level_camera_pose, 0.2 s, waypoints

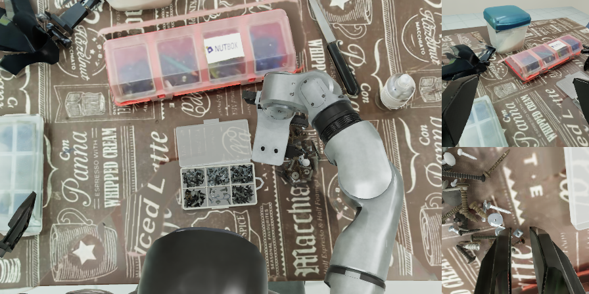R 85 910 197, 0 100 -1, -98 0 20, 14. L -279 694 63, 43 26 87, 90 -4 -43, 82. Camera 923, 0 99 16, 100 0 0
R521728299500600499402500520014 L430674266543526587590496457082

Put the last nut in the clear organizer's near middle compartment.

R522728299500600499402500521000
